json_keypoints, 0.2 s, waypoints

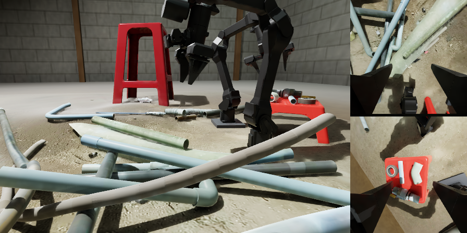R -124 -19 270, -20 28 -94, 83 -46 -31, 86. L 252 238 254, 21 4 -98, 18 -98 0, 85. Camera 310 861 284, -4 -98 -22, -100 4 0
{"right": {"points": [-100.8, -52.7, 383.0, -168.2, 5.9, 286.9, -80.3, -43.1, 253.8]}, "left": {"points": [227.2, 234.2, 370.8, 262.1, 186.6, 253.8, 242.8, 290.3, 253.4]}}

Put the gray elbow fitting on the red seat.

{"done": true}
